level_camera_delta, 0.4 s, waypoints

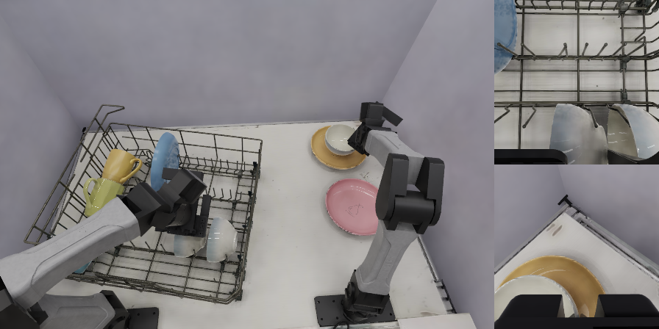R 371 775 611, 35 72 60, 74 18 -65, 5. L -155 713 288, 9 91 41, 99 -3 -15, 74. Camera 844, 0 82 57, 100 0 0

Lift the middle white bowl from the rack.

R500508500499499500495 L499510502498500502500
